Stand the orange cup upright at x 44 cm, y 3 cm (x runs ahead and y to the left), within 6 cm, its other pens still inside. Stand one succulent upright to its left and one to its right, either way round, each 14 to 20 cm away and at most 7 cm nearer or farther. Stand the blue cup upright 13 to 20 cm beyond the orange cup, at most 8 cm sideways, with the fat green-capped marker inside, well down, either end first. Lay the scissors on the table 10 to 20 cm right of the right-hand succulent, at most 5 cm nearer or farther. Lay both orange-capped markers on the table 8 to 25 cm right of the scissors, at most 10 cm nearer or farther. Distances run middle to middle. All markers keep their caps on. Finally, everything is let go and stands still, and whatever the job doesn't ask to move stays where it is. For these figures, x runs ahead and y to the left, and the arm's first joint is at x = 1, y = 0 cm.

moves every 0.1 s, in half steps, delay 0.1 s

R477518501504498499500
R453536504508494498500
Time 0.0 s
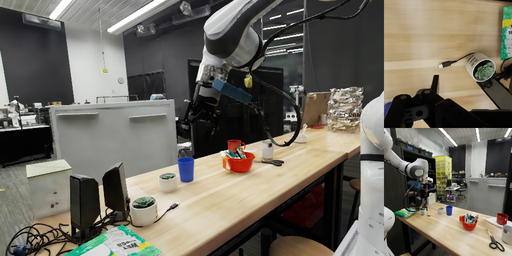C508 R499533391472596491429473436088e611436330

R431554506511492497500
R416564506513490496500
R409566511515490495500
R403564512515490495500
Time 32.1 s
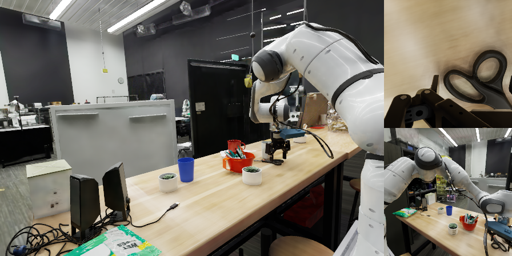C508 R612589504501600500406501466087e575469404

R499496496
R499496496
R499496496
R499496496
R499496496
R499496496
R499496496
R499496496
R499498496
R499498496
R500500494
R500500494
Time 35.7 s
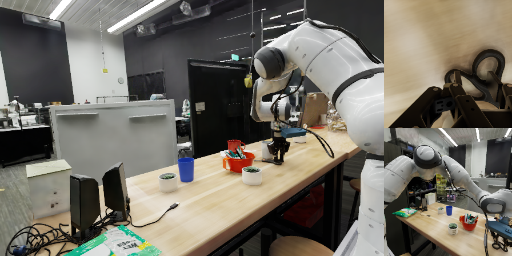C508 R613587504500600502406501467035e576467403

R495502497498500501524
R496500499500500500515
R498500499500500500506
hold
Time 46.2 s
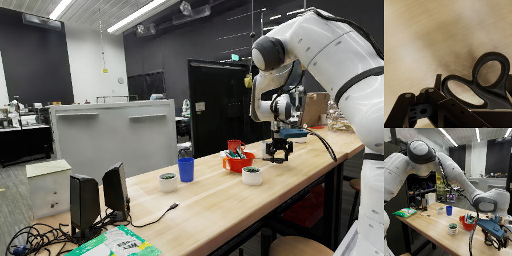C508 R608587491498600497402498479082e572461396

R492490425507520496490
R490488419507522496490
R492486438507516496490
R489484436507518496490
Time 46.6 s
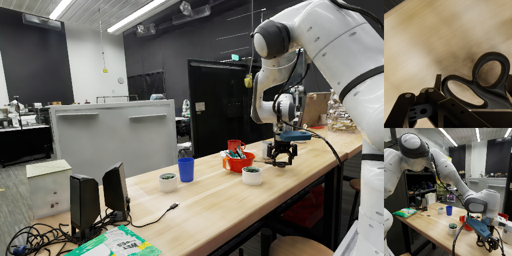C508 R605587476498600496400498490082e572454388

R492482438507518496490
R494482439507520496490e536450439
R492482446510518497490e539454442
R497482468510512497490
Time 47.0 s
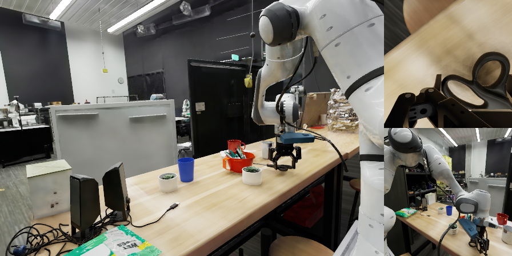C508 R603587466500600496400499499082e573449381

R499492484510508499490
R504500499510506497490
R508506506510504497490
R508508512509504495490
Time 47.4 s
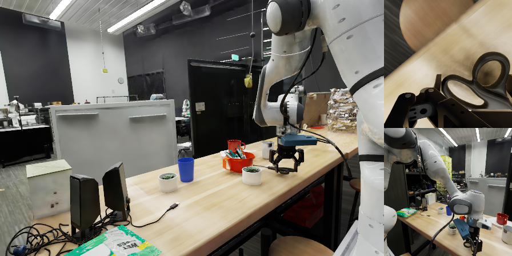C508 R602588459498600496400499503082e576446377

R505508517511504497490
R504508522511504497490
R505508524511504497490
R507510523510504497490
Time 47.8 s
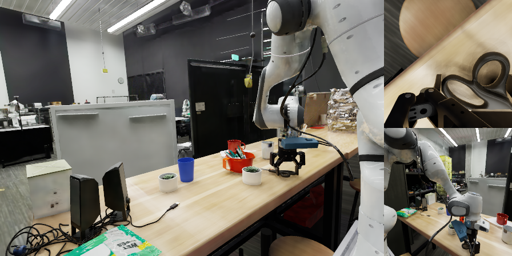C508 R601591456499600496400499505082e576446377

R510506526510504497490
R515502529511502495490
R518500532511502495490
R519498534511502495490
